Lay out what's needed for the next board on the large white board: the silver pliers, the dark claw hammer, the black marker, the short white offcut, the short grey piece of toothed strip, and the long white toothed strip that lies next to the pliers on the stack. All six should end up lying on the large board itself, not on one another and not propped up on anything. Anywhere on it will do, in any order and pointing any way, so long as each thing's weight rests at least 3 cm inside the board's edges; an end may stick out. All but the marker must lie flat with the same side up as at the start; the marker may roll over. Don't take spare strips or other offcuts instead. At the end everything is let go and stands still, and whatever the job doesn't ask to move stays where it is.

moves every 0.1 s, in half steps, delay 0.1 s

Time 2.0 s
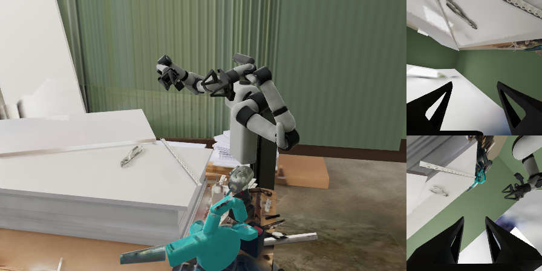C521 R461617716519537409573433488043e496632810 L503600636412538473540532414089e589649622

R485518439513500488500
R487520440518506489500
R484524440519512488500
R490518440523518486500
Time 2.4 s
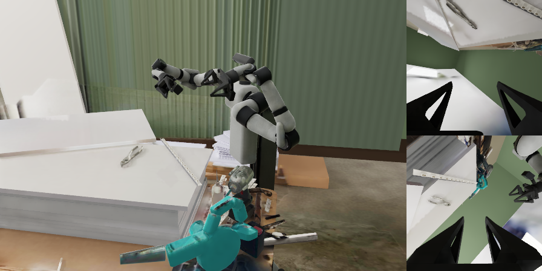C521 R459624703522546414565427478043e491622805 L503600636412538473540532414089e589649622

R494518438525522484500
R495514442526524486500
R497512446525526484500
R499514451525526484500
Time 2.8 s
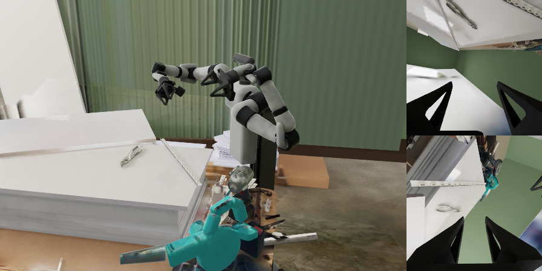C521 R459629692516557420551426457043e489614801 L503600636412538473540532414089e589649622

R499512453522526485500
R499514456523528483500
R503516457523528483500
R506516457522528482500
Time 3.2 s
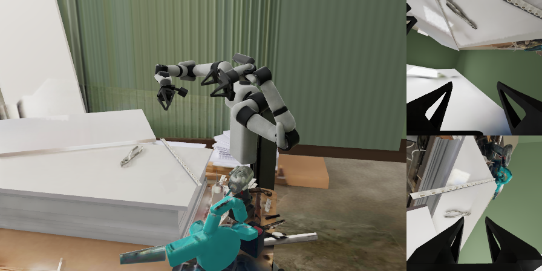C521 R459633682508570429529430434043e487609795 L503600636412538473540532414089e589649622

R512516457522528482500
R510518458520528480500
R512516460520528480500e480506466
R512516460519528479500e477508463
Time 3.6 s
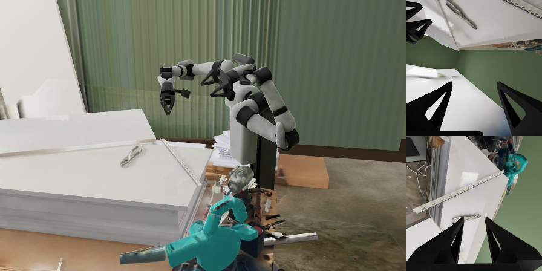C521 R461637675505578438508437422043e485607790 L503600636412538473540532414089e589649622

R515518460519528479500
R515520460519528479500
R513516458517530478500
R510518458514532478500
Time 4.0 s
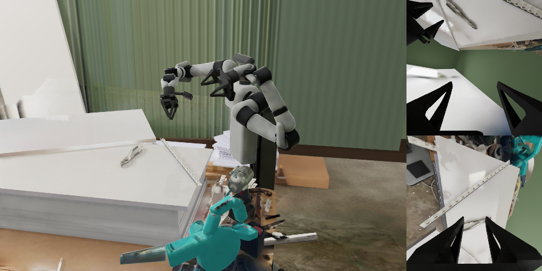C521 R464641666505585447482449416043e481608782 L503600636412538473540532414089e589649622

R512520460514530478500
R515522460514530478500
R515520460514532478500
R516524458513532479500
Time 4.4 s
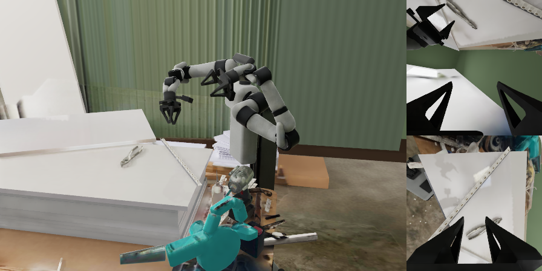C521 R466645658507589454456462419043e478607771 L503600636412538473540532414089e589649622

R516524458513532479500e486516434
R517526457510534480500e488520433
R519526455510534480500
R514528454509534481500
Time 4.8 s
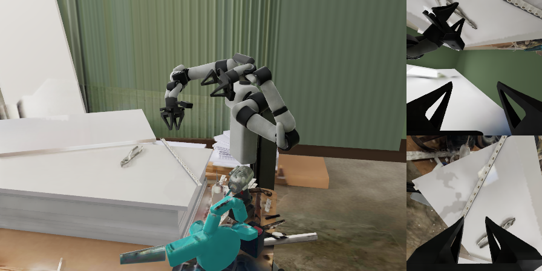C521 R469650649510591460431478431043e475609756 L503600636412538473540532414089e589649622

R516530455510534482500
R511518472505520488500
R511518475507518490500
R504522477508522488500
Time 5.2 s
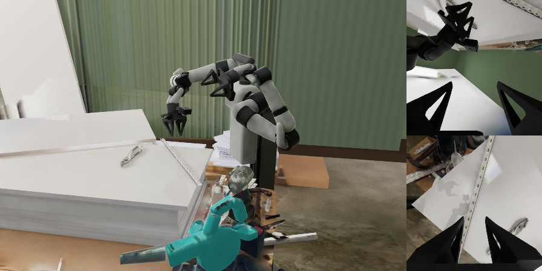C521 R471654643511592464418488444043e476612745 L503600636412538473540532414089e589649622

R508522473507522490500
R509512484503512494500
R504510487503512494500
R499512489505514494500
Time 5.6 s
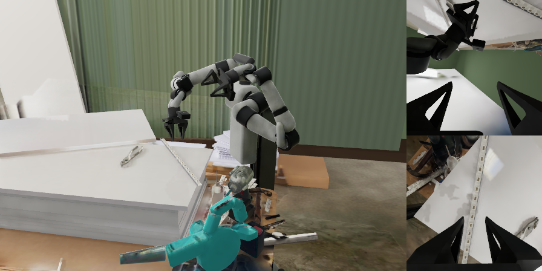C521 R473657639511593466413493452043e476613738 L503600636412538473540532414089e589649622

R501512487505514494500
R504508487503510494500
R502510489503510494500
R499510489503512494500
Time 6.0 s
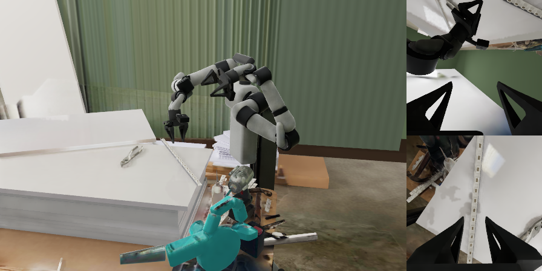C521 R473660637512594468409498459043e478614733 L503600636412538473540532414089e589649622

R498506490504512496500
R500502494501506496500
hold
R494498500
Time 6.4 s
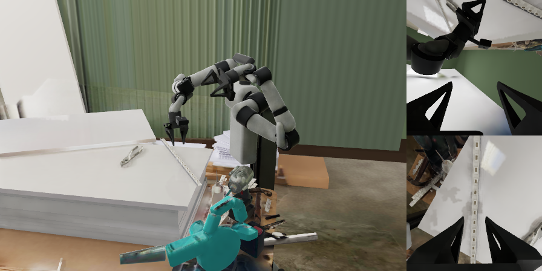C521 R474661636512594469407500463043e478615731 L503600636412538473540532414089e589649622

R494500500
R494500500
R496500502
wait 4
R496528504500502500500
R495550509
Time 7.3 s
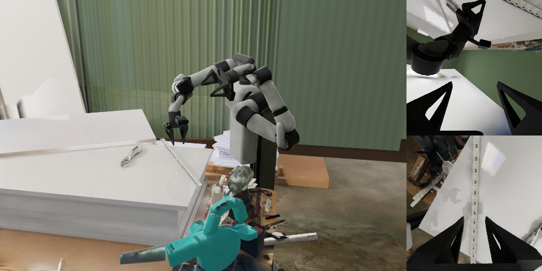C521 R473662635512594468407500464043e478617731 L503600636412538473540532414089e589649622

R498546509
R499542510501502501500
R497536503
R499536504
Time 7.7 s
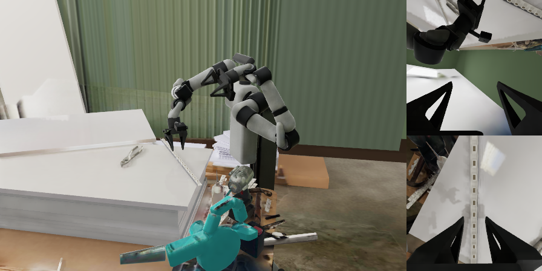C521 R473669637513594468406501465043e477621732 L503600636412538473540532414089e589649622

R500530506e499504504
R497522503e500498503
R497520503
R497518503
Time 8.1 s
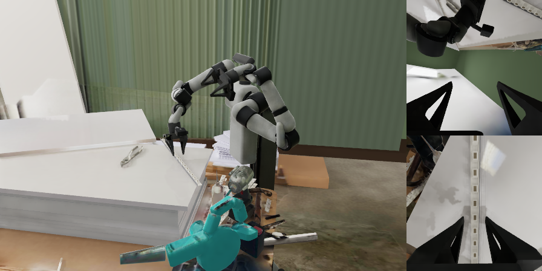C521 R473674637512594468406501466043e477624733 L503600636412538473540532414089e589649622

R500516503
R500518503
R499518501
R499518501
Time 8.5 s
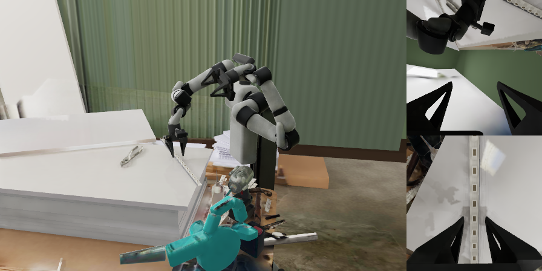C521 R473676637513594468406501466043e477625733 L503600636412538473540532414089e589649622

R500516503
R500508500500500503460e500490500
R500506500500498503460e500488500
R499502501501498501472
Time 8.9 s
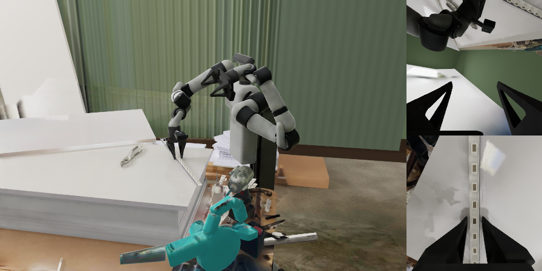C521 R473678637512594467406500466018e477625733 L503600636412538473540532414089e589649622

R500504503503498500483
R499502504501500501483
R500502503501500501483
hold
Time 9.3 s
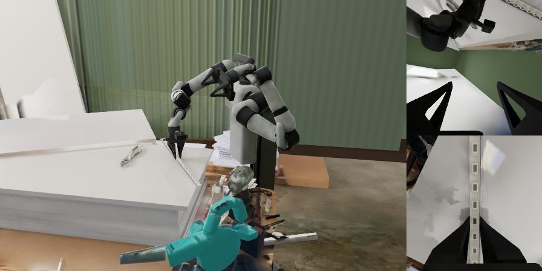C521 R473678637512594468406500466018e477624733 L503600636412538473540532414089e589649622

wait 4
R501484501
R501464501
R492444515501504501490
R484434524501508499490
R468442541501516499490
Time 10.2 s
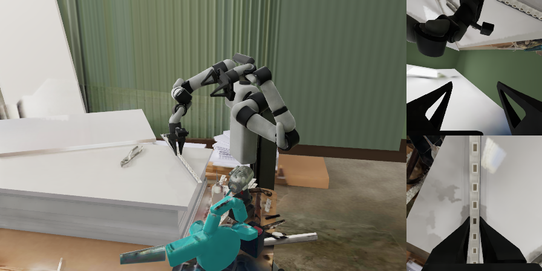C521 R472671640511595470405501467018e477620735 L503600636412538473540532414089e589649622

R460460553503520500490
R458478562504520498490e491478546
R455484562503522500490e493480547
R452484562503522503490
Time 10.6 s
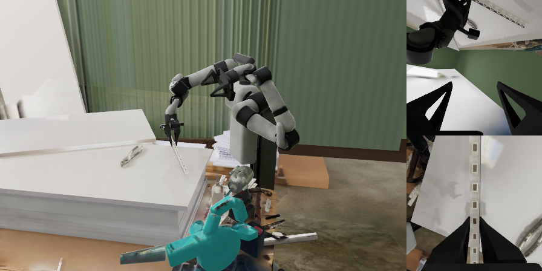C521 R466667652509596472402503480018e475616742 L503600636412538473540532414089e589649622

R455486562503522500490
R457490561501520499490
R454496561499520499490
R455498562499522499490
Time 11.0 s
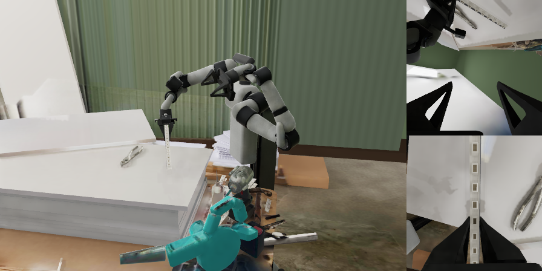C521 R458665664504596473400503493018e474616751 L503600636412538473540532414089e589649622

R452496562499522499490e500492551
R454496561497520497490e503482554
R447490560496520502490
R447490560495520503490
